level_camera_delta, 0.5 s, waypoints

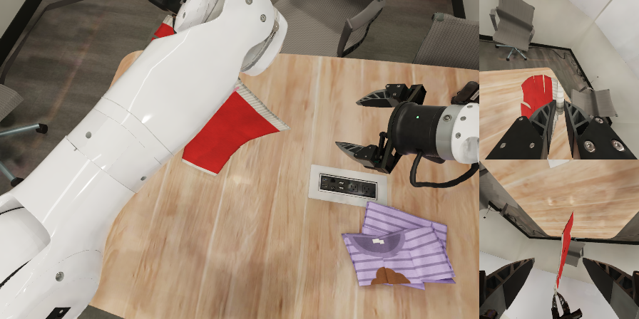R 191 508 340, -58 63 51, -47 26 -85, 82. L -81 422 473, -30 63 72, 52 -52 67, 11. Camera 1054, 0 89 46, 100 0 0

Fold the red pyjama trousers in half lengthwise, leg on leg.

R500500500500500500500 L500500500500500500489
